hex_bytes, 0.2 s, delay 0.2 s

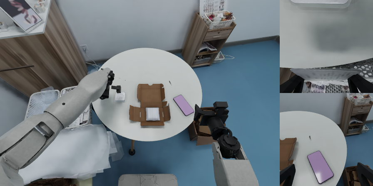R 314 600 288, 2 36 93, 100 0 -2, 89. L -244 761 456, -33 94 3, 5 4 -100, 62. Base. Camera 834, 0 85 52, 100 0 0

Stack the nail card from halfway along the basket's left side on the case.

80080080080080080002F9547DC79D7D27EF810C48800800800
